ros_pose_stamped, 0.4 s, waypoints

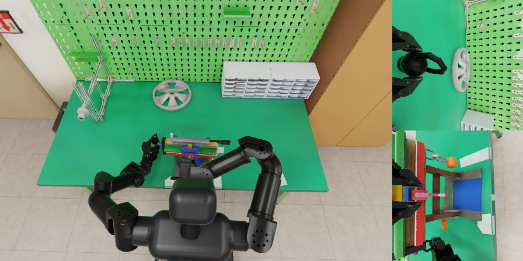R 385 34 280, 58 -3 -81, 4 100 0, 27. L 615 275 84, 96 -7 -26, -7 -100 0, 46. Camera -151 -29 1428, 54 2 -84, 4 -100 0
right_pose: {position: {x: 0.3845, y: 0.0341, z: 0.2795}, orientation: {x: 0.018, y: 0.952, z: -0.008, w: 0.306}}
right_gripper: {position: 0.0266}
left_pose: {position: {x: 0.6149, y: 0.2746, z: 0.0841}, orientation: {x: 0.794, y: -0.028, z: 0.607, w: 0.022}}
left_gripper: {position: 0.0457}

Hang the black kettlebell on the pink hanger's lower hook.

right_pose: {position: {x: 0.3844, y: 0.0342, z: 0.2795}, orientation: {x: 0.018, y: 0.952, z: -0.008, w: 0.307}}
right_gripper: {position: 0.0275}
left_pose: {position: {x: 0.5011, y: 0.2057, z: 0.1148}, orientation: {x: 0.768, y: -0.199, z: 0.588, w: 0.155}}
left_gripper: {position: 0.0311}
